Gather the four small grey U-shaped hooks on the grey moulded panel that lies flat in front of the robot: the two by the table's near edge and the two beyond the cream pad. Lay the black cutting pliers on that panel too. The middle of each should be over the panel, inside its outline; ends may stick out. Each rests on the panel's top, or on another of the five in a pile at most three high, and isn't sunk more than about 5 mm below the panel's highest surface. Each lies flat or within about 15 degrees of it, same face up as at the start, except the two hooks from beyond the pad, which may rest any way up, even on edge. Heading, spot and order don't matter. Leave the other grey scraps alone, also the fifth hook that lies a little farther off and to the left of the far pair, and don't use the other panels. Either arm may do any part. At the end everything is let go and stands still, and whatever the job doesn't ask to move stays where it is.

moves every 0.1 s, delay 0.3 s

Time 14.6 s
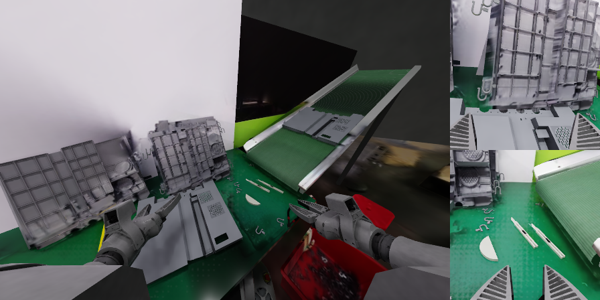C530 R574611339469556576589491544038e582575192 L437606337495537593594469517119e456559176 E500530

R501517503493483495500
R501516503493483495500
R501516503493483495500
R501517503492483495500
R501517503492483494500
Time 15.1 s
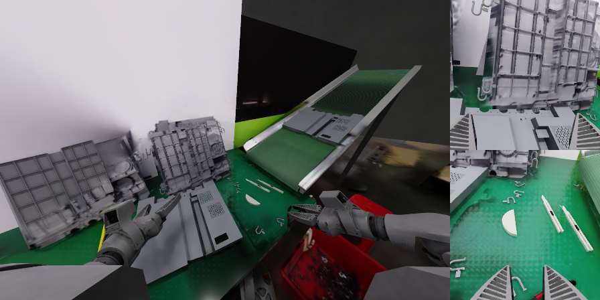C530 R573621339454569556572492569038e605574208 L437606337495537593594469517119e456559176 E500530

R502517503493483494500
R503515503494485495500
R504513504495487495500
R503509504497489496500
R502506504498492497500e515480523
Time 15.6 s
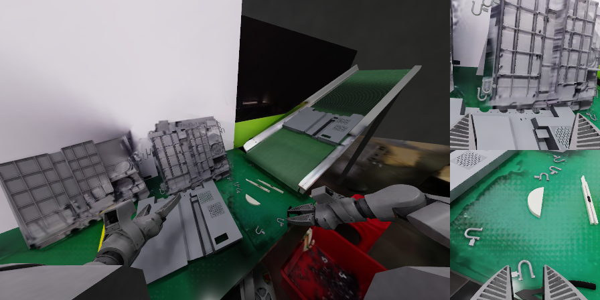C530 R573631338447579531549499587038e620567225 L437606337495537593594469517119e456559176 E500530

R502502503499496498500e511484514
R501502500
hold
hold
hold
